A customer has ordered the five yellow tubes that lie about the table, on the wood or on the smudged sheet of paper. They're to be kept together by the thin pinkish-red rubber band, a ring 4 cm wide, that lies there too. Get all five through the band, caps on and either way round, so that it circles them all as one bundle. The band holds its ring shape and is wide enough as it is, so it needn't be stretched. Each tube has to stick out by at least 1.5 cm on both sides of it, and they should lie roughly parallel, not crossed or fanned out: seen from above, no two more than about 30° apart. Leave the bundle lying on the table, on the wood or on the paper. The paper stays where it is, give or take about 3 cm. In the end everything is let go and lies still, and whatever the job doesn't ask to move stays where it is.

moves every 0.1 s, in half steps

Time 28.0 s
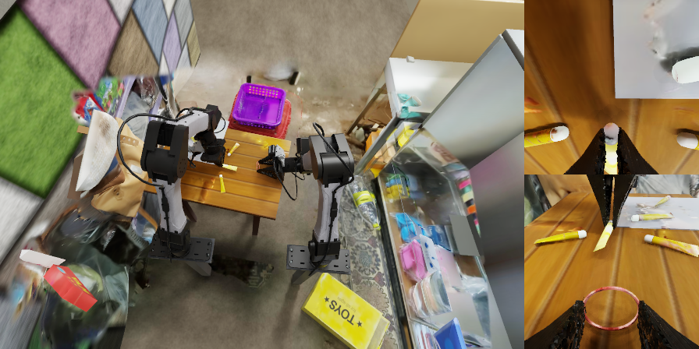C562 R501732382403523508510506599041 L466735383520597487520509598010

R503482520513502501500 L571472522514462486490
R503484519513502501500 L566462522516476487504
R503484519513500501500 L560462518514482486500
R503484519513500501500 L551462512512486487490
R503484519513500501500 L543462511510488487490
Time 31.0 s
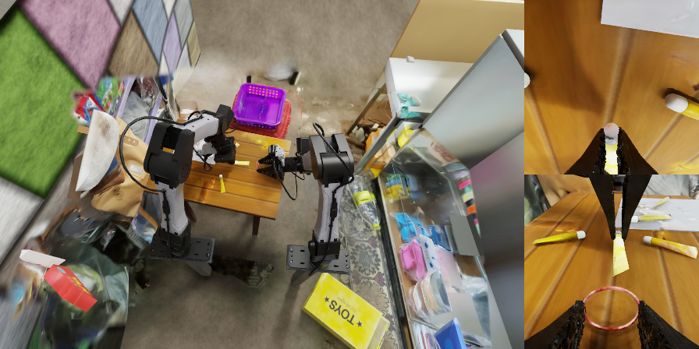C562 R501732382403523509510505599041 L476734385523597496505502600010

R502484516511500500500 L509488504
R502484516511500500500 L509488504
R502484516511502500500 L509490504501500496490
R501484518511502500500 L509490504
R502484516511502500500 L529506488501500496504
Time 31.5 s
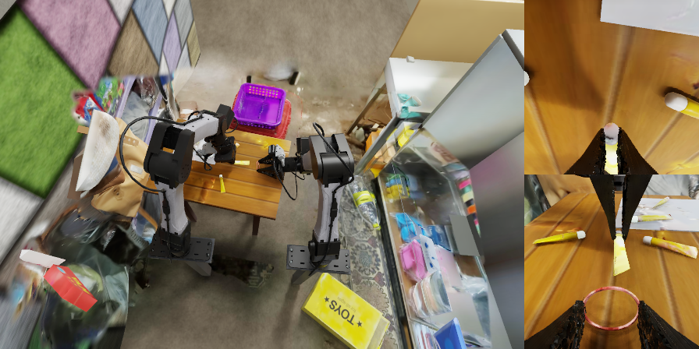C562 R501732382403523509510505599041 L476733386524597497504502600010

R502484516511500500500 L547524474
R502484516511500500500 L545524475501502496490
R502484516511502500500 L548518483
R502484516511502500500 L549506501503496497504
R502484516511502500500 L539506505
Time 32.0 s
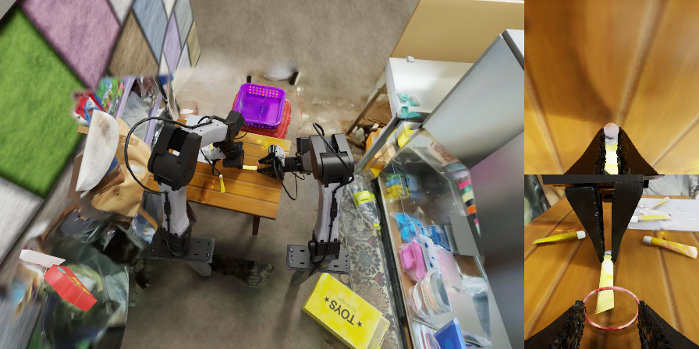C562 R501732382403523509510505599041 L485736381525597496506502600010

R502484516511500500500 L541502510501496498490
R502484516511500500500 L537500519
R502484516511502500500 L536500523500498500504
R502484516511502500500 L526512510
R502484516511502500500 L517524494491498505490
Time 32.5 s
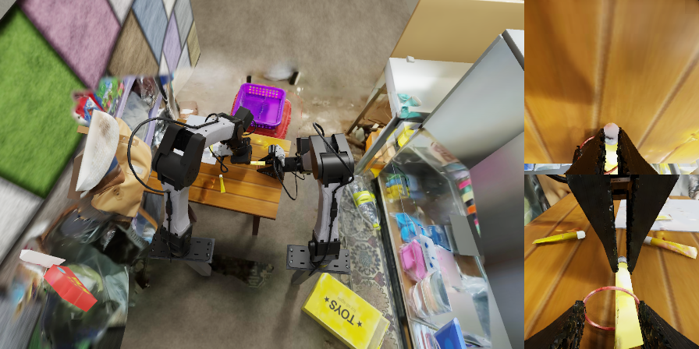C562 R501732382403523509510505599041 L492733385527596500506498600010

R502486516511500500500 L515526491493498508490
R502486516511500500500 L515526489493498508504
R502484516511502500500 L515526489494498509500
R502486516511502500500 L507526492494498509490
R502486516511502500500 L500522494495498507490
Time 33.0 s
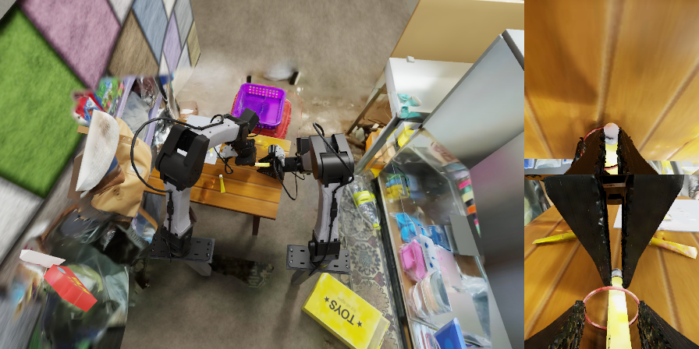C562 R501732382403523509510505599041 L496733383527596499505499600010

R502486516511500500500 L493520495496498505504
R502484516511500500500 L491520496496500505500
R502484516511502500500 L491520496496500505490
R502486516511502500500 L491520496496500505490
R502486516511502500500 L493520497496500505504
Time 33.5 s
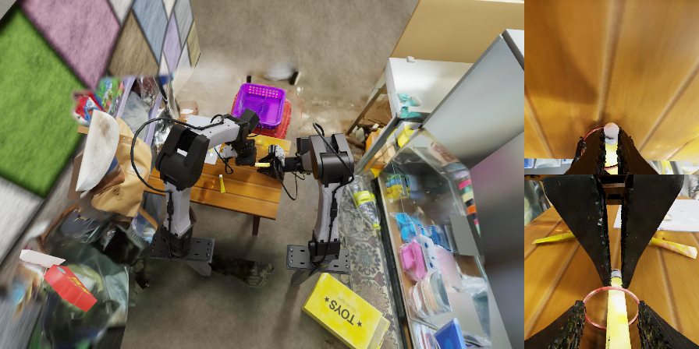C562 R501732382403523509510505599041 L496733383527596499505499600010

R502486516511500500500 L493520495496500505490
R502486516511502500500 L493520495496500505500
R502484516511502500500 L493520495496500505490
R502486516511502500500 L493520497496500505504
R502484516511500500500 L493518497496500505500
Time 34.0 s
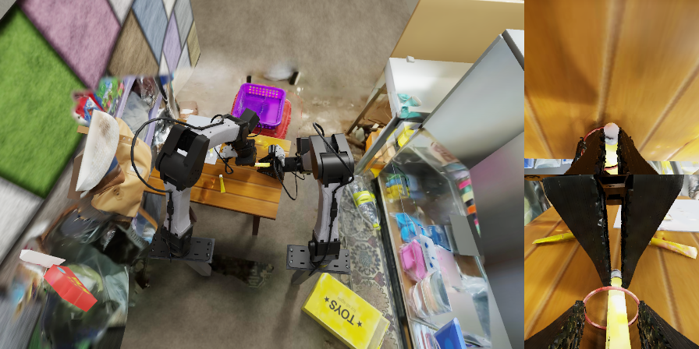C562 R501732382403523509510505599041 L496733383527596499505499600010

R502486516511500500500 L493518497496500505490
R502486516511502500500 L493516497496500505490
R502484516511502500500 L493516497
R502486516511502500500 L493516495496500505504
R502486516511500500500 L495516496
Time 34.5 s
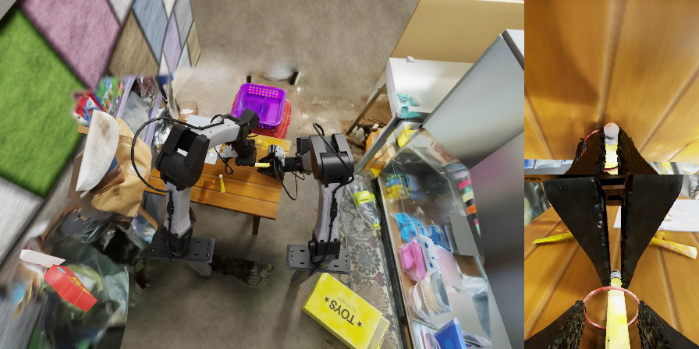C562 R501732382403523509510505599041 L496733383527596499505500600010

R502486516511500500500 L493516495496500505490
R502484516511502500500 L493516497
R502484516511502500500 L493516497
R502484516511502500500 L493516497496500505504
R502486516511502500500 L493516495496500505490
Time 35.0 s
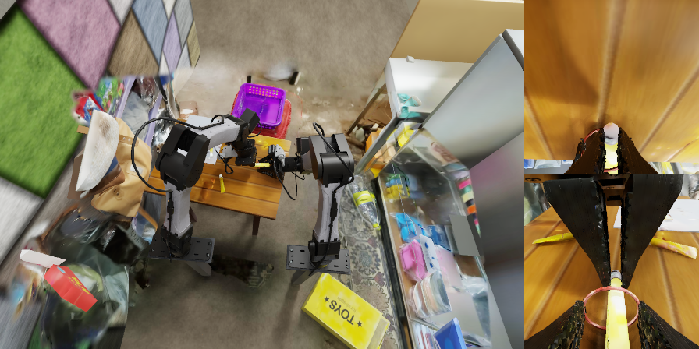C562 R501732382403523509510504599041 L496733383527596499505500600010

R502486516511500500500 L495516496
R502486516509500499500 L495516496
R502486516509502499500 L493516497
R502486516509500499500 L493522495
R503486514509500499500 L493526495
R502486516509500499500 L494532493
R502486516509502499500 L491536494
R502484516508502501500 L491534494499500504514
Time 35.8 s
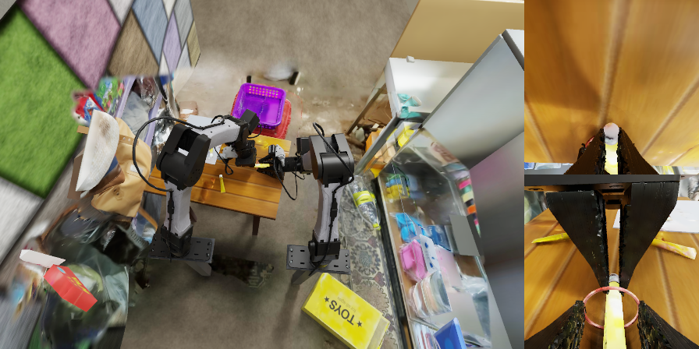C562 R501732382403523509510504599041 L496734383526596498505500600011

R503486514508502501500 L493528495499500504511
R503486514508502501500 L494524498499500504509
R503486514508500501500 L496520499
R503486514506500500500 L494520498
R503486514506500500500 L494522498
R503486514506500500500 L481484499499502504500
R503486514506500500500 L466444499499504504500
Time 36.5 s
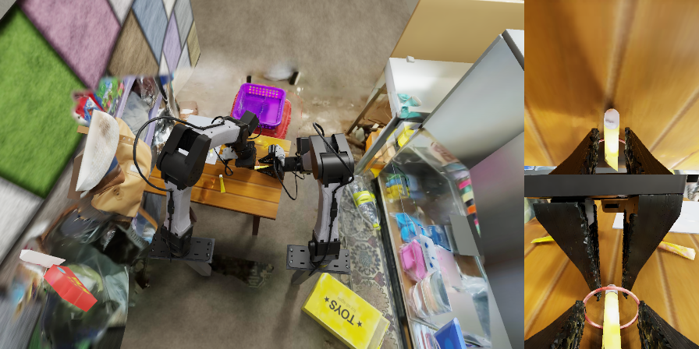C562 R501732383403523509510503599041 L495735382526597497505501600021

R503486514508502501500 L457440494499518504500
R503486514508500501500 L455438493501534503500
R503486514506500500500 L458452487502546501504
R503486514506500500500 L461470480500556500500
R501486513506500500500 L462476476500560500505
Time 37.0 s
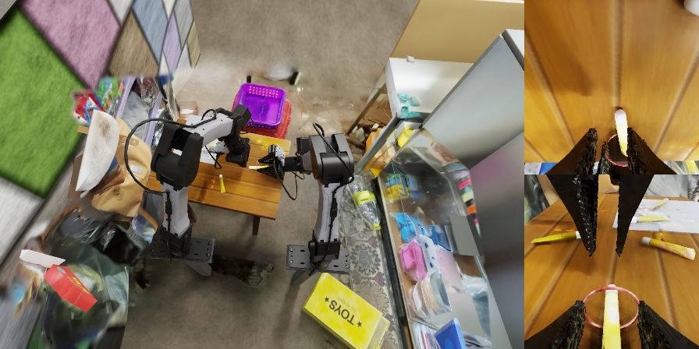C562 R501732383403523509510503599041 L487729381522597492524502597025

R503486514506500500500 L464476477501562498500
R503486514506502500500 L467476480501562498500
R503486514506502500500 L467476480501562498500
R503486514506500500500 L464476481501562498505
R503486514506500500500 L463480481501564498505
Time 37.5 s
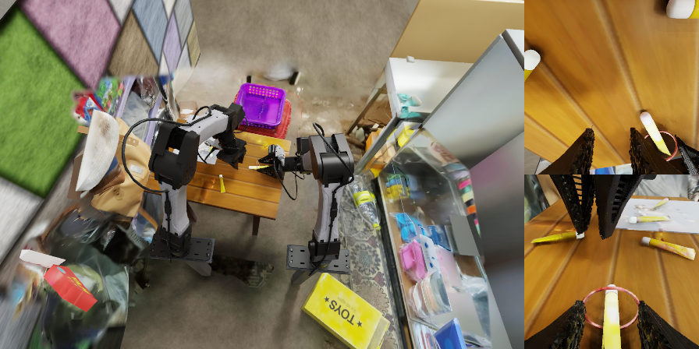C562 R501732383403523509510503599041 L482728379519597485556502583030

R503486514506502500500 L459482479500564500505
R503486514506502500500 L458482481500564500500
R503486514506500500500 L455482482502564501500
R503486514506500500500 L455482482501562503500
R503486514506500500500 L454482481501562503505
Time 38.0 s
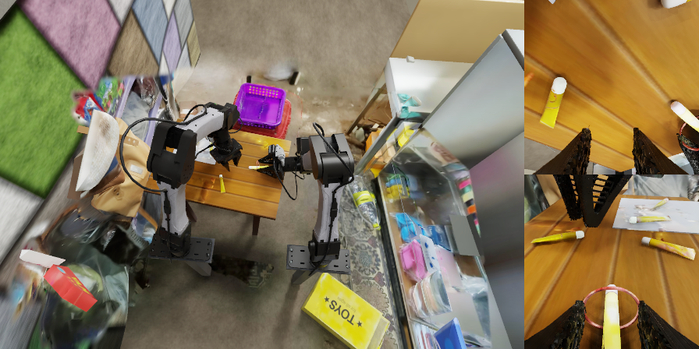C562 R501732383403523509510503599041 L476727376515596478581500559034

R503486514506500500500 L451482482503564503505
R503486514508500501500 L451480482503564503505
R503486514508500501500 L448480484503564503500
R503486514508500501500 L455492484505552504500
R501486513506500500500 L463502485505538504500
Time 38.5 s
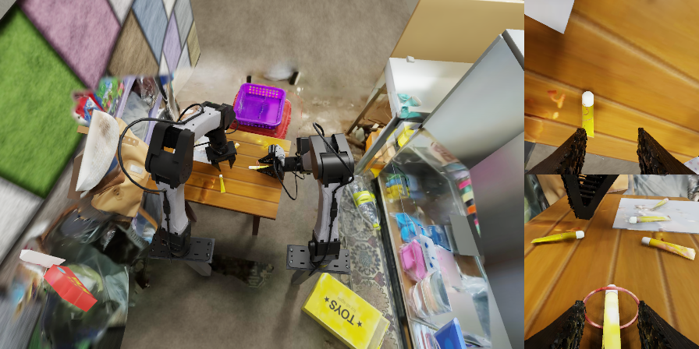C562 R501732383403523509510503599041 L470726374508597476596499530040

R501486513506500500500 L467510485504526506500
R503486514506500500500 L474514490505520504500
R503486514506502500500 L477512499509516504500
R503486514506502500500 L480512503509514504500
R503486514506500500500 L483506506509510504500
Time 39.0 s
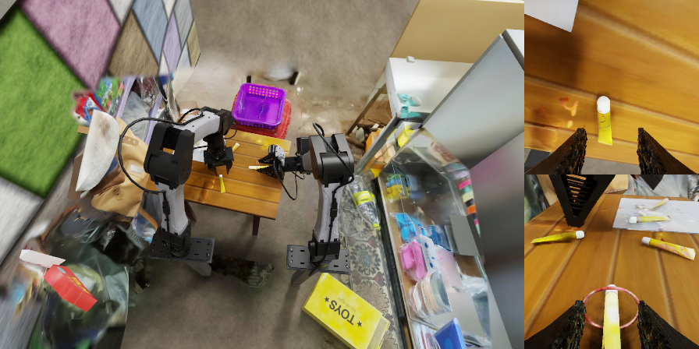C562 R501732383403523509510503599041 L467730371505597475598501520040

R503486514506500500500 L490502503506508502500
R503486514506502500500 L496502499500504500500
R503486514506500500500 L497500497
R503486514506500500500 L495500496
R503486514506500500500 L494500498
R503486514508500501500 L494500498
R503486514508502501500 L494500498
R503486514506500500500 L494500498
R503486514506500500500 L495500496
R503486514506502500500 L495500496
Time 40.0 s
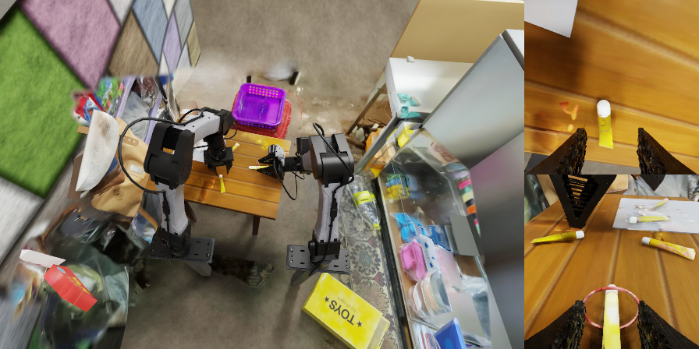C562 R501732383403523509510503599041 L467730372504597476598500519040

R503486514508500501500 L494500498
R503486514506500500500 L494500498
R503486514506500500500 L494500498
R501486513506500500500 L495500496
R503486514506500500500 L495500496
R503486514506502500500 L495500496
R503486514506502500500 L491512494499498502500
R503486514506500500500 L489520491499496502500
R503486514506500500500 L486526492499494502500
R503486514506500500500 L486522497502492501500
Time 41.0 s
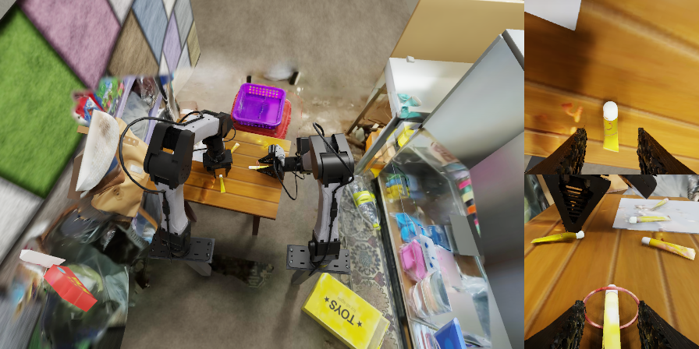C562 R501732383403523509510503599041 L466733370504596474598501520040

R503486514506500500500 L493520501504494500500
R503486514508500501500 L497520503504494500500
R503486514508500501500 L499518504
R503486514508500501500 L500518504
R501486513506500500500 L502520505
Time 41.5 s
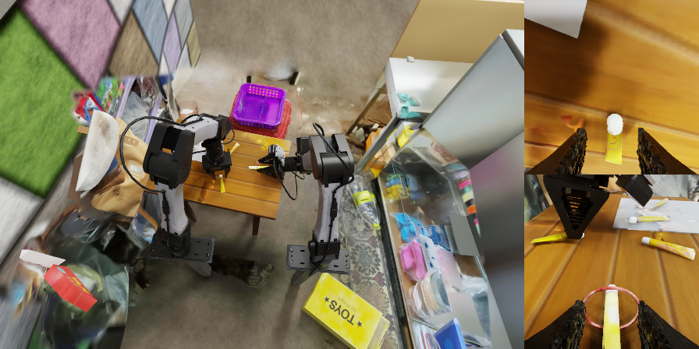C562 R501732383403523509510503599041 L466735370505597475598500520040

R501486513506500500500 L500516504
R503486514506502500500 L501514503
R503486514506502500500 L498512499
R503486514506500500500 L499512497
R503486514506500500500 L499512497
R503486514506500500500 L499512497
R503486514506500500500 L497510497
R503486514508500501500 L497510497
R503486514508500501500 L497510497
R503486514508500501500 L497512497
R501486513506500500500 L497512497
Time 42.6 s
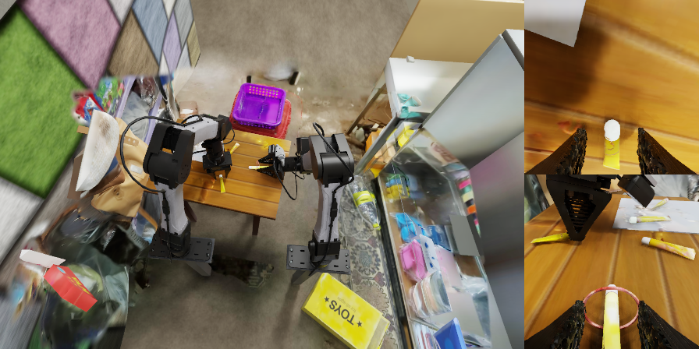C562 R501732383403523509510503599041 L466736370505597477598500521040

R501486513506500500500 L499510497
R503486514506502500500 L499510497
R503486514506502500500 L499508497
R503486514506500500500 L499508497
R503486514506500500500 L499510497
R503486514506500500500 L499508497
R503486514506502500500 L499510497
R503486514508500501500 L499508497
R503486514506500500500 L499508497
R503486514506500500500 L499508497
R503486514506500500500 L499512497
R503486514506500500500 L499516497
R503486514508500501500 L499520497
R502486512506500500500 L499522497
R501488509 L499518497497498501467
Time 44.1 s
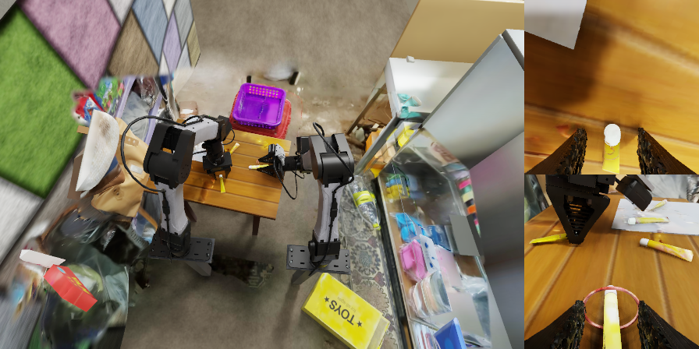C562 R501732383403523509510502599041 L466737370505597477598500522031

R501488509 L499518497497498501467
R501488509506500500500 L501516498497500501484
R501488509506500500500 L501516498
R501488509 L501516498
R503490510 L501516498
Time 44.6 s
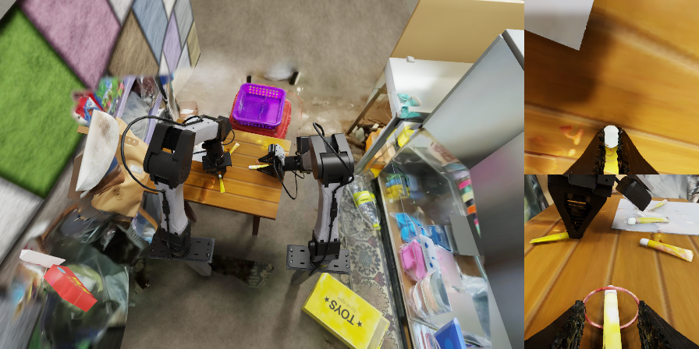C562 R501732383403523509510502599041 L465737370504597477598501522011

R503490508 L508480507497496501490
R501490507 L513444516497494501490
R500490506 L517444522496480500490
R501490507 L515454521496466500490
R501490507 L511480504491454501490
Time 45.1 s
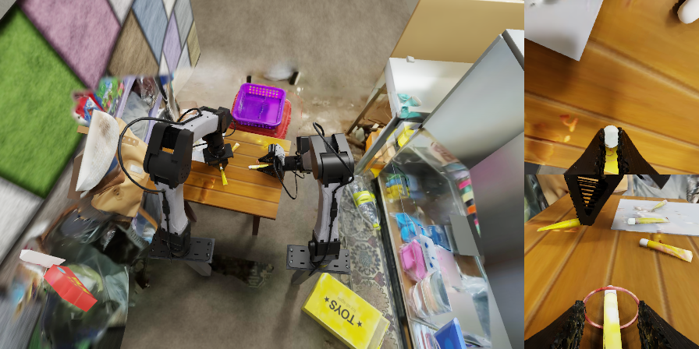C562 R501732383403523509510502600041 L467731376505598481595501530011

R501490507 L514492497488448497490
R500490506 L517496505491444496490
R500490506 L517496511493442495490
R500490506 L519498516494442493490
R501490507 L521500522497440492490
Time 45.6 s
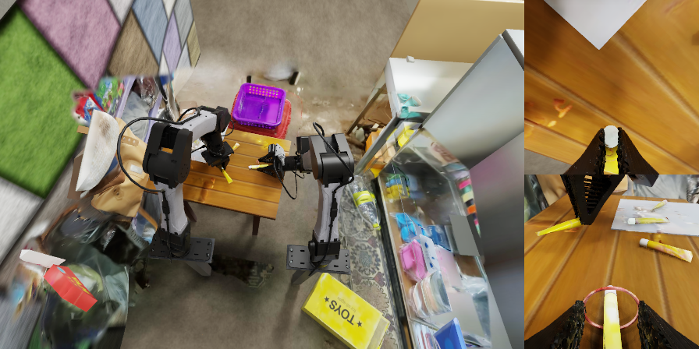C562 R501732383403523509510502600041 L468730376510597480581504558011

R501490507 L524502525499440493490
R501490507 L526502528500440494490
R500490506 L524504525499440493490
R501490507 L523504524499440493490
R500490506 L521504523499440493490
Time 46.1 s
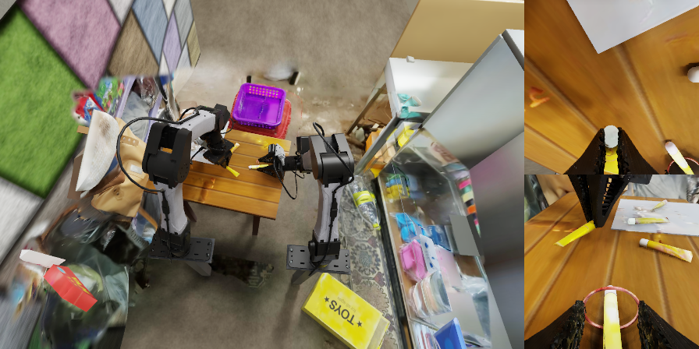C562 R501732383403523509510502600041 L470731380516598485558503582011

R501490507 L521506522499440493490
R500490506 L521504522499440493490
R501490507 L521502522499440491490
R501490507 L530502521501444492490
R501490507 L538502518501448492490
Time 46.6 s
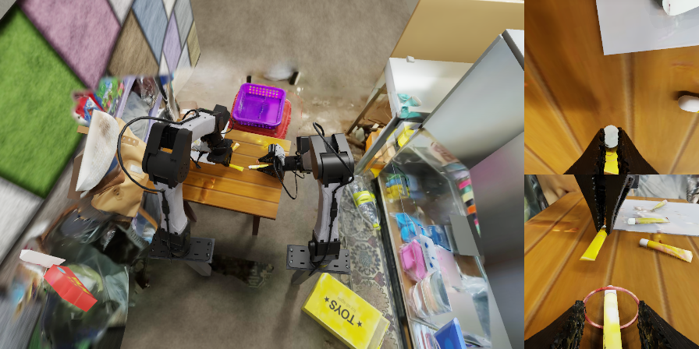C562 R501732383403523509510502600041 L472733383520598491527504596011

R500490506 L546500514503458493490
R500488506 L548498509503470493490
R500490506 L545496505503478493490
R501490507 L539496505503484493490
R501490507 L533496505503486493490
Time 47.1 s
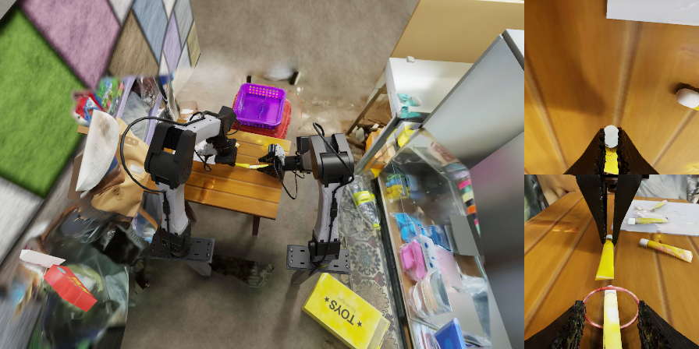C562 R501732383403523509510502600041 L477734384521598495511503599011

R501490507 L533498503502488494490
R500490506 L530498501502490494490
R500490506 L528498500502494494490
R500490506 L523500501502496494490
R501490507 L519498501
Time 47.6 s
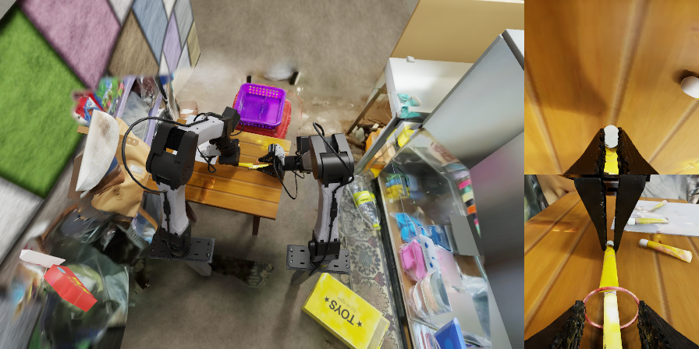C562 R501731383403523509510501600041 L480734384522597497506502600011

R500490506 L515498500
R500490506 L515498500
R500490504 L513498499
R500490504 L513498499
R500490504 L513498499
R500490504 L513498499
R500490504 L513498499
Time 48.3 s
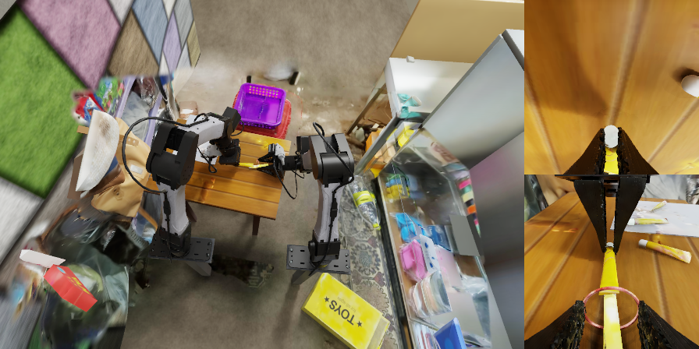C562 R501731384403523509510501600041 L480734384522597497506502600011

R500490504 L512498498
R500490504 L509496499
R500490504 L506496500
R500490504 L506496500
R500490504 L506496500
R500490504 L504496500
R500490504 L504496500
R500490504 L504496500
R500490504 L504496500
R500492504 L504496500
R500492504 L504496500
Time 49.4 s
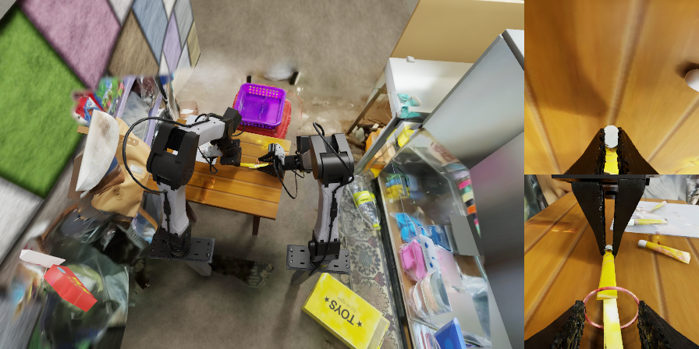C562 R501731384403523509510501600041 L481735384523597497506501600011

R499492502 L504496500
R499492502 L502496501
R499494502
R499494502
R499494502
R499494502
R501494503
R500494500
R500494500
R500494500
R500496496
R499500491
R500500489
R500502489
R500504489
R502504490
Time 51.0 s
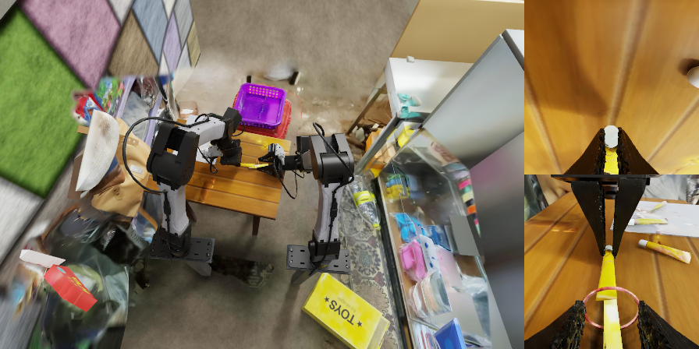C562 R501731384403523509510501600041 L482734384524597497506502600011

R501502492
R501502492
R501502492
R501502492
R501502492
R501502492
R500502494
R500502494
R500502494
R502502494
R502502494
R502500494
R500500496
R500500496
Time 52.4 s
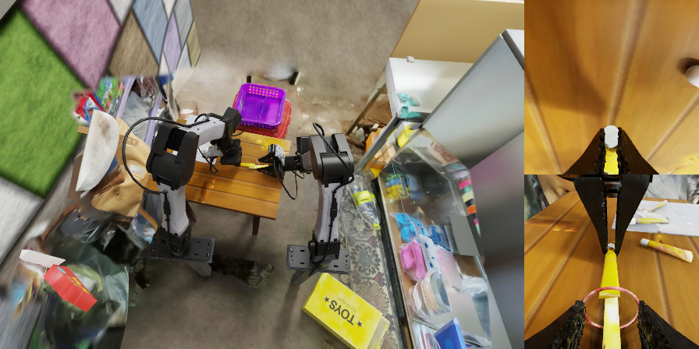C562 R501732383403523509509501600041 L482734384524597497506501600011

R500500496
hold
R501500496
R501500496
R501500496
R500500496 L520502504
R500500496 L539502505
R500500496 L538502507
R501500496 L543506506
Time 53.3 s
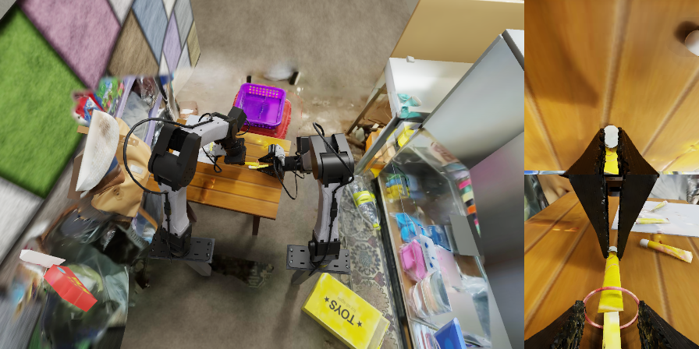C562 R501732383403523509509501600041 L486732384525597499507499600011

R501500496 L535516503
R501500496 L533520503495496502490
R500500496 L525524502494498504490
R500500496 L524520505492498503490
R500500496 L527512509493496506490
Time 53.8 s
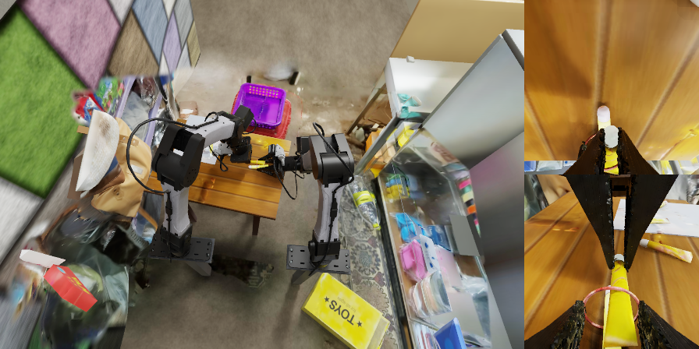C562 R501732383403523509509500600041 L492731385526597500507498600011

R501500496 L524514505493498506490
R502502494 L521518502494498504490
R500502494 L514520502497498503490
R500502494 L509520504
R500502494 L509520504
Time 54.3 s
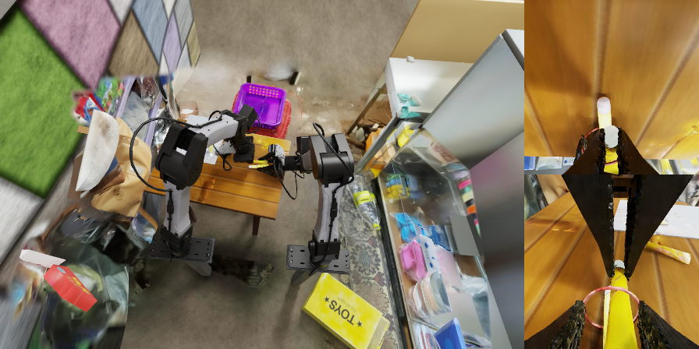C562 R501731383403522509509499600041 L494731385525597499506500600011

R500502494 L507520505
R500502494 L507520505
R500502494 L507520505
R502502494 L507520505
R502502494 L507520505
R500502494 L505518504
R500502494 L502516501
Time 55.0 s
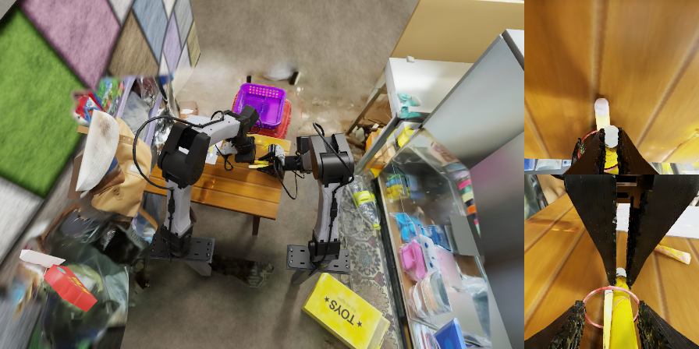C562 R501731383403522509509499600041 L495732385525597498506501600011

R500502494 L499508502
R500502494 L499504502
R500502494 L499504502
R500502494 L499504502
R502502494 L499504502
R500502494 L499504502
R500502494 L499504502
R500502494 L499504502
R502502494 L499504502
R502502494
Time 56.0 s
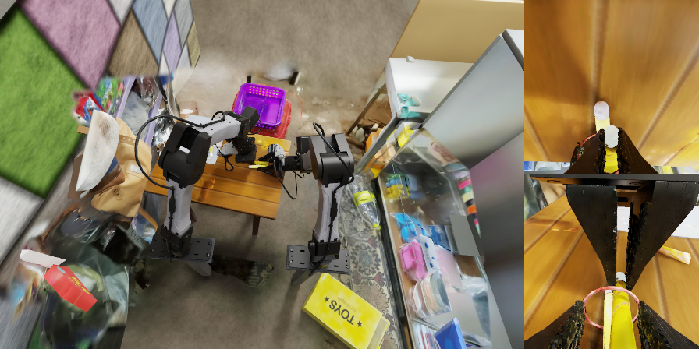C562 R501731383403522509509499600041 L495733385525597497506501600011

R500502494
R500502494
R500502494
R500504494 L497502501
R500508494 L499506502
R500508494 L499506502499500502514
R500508494 L497506501497500501511
R502508494 L498504499500500500509
R502508494
